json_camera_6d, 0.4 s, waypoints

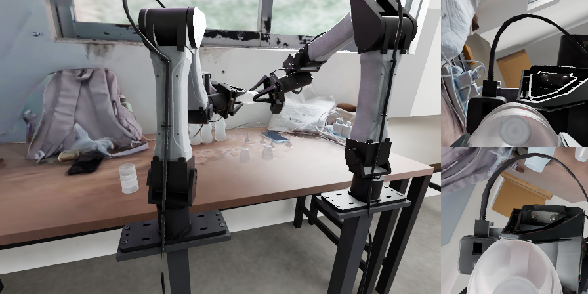R 120 -182 766, -95 32 7, 19 71 -68, 42. L 73 -174 762, 78 -29 55, 14 -77 -62, 43. Camera 324, 0 -94 -34
{"right": {"position": [0.120, -0.182, 0.766], "rotation": [0.262, 0.626, 0.735, 0.192, 0.712, -0.675], "gripper": 0.042}, "left": {"position": [0.073, -0.174, 0.762], "rotation": [-0.605, -0.563, 0.563, 0.145, -0.773, -0.617], "gripper": 0.043}}

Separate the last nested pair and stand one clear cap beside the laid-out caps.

{"right": {"position": [0.145, -0.174, 0.774], "rotation": [0.269, 0.561, 0.783, 0.268, 0.737, -0.620], "gripper": 0.032}, "left": {"position": [0.023, -0.172, 0.732], "rotation": [-0.589, -0.588, 0.554, 0.229, -0.779, -0.584], "gripper": 0.032}}
